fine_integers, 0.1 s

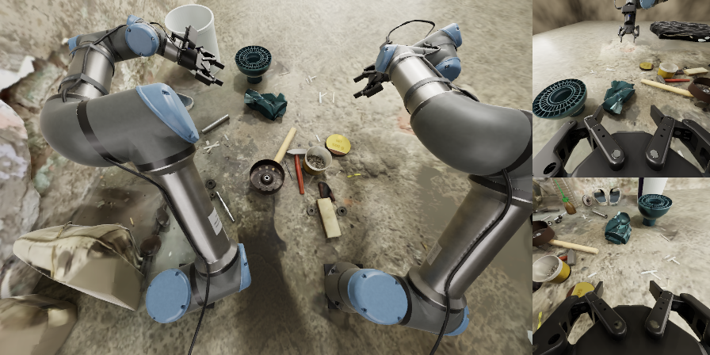R 747 -353 164, 10 67 -73, 98 -18 -3, 88. L 764 189 214, 3 -82 -57, -100 -3 0, 88. Camera 77 14 769, 40 0 -92, 0 -100 0
74728,-35336,16350,-19608,-16135,-7445,8760,76440,18929,21409,16739,-16210,8762,8760

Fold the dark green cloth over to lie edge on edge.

76918,-29861,14961,-20572,-15828,-5856,8756,76438,18928,21408,16735,-16210,8759,8760
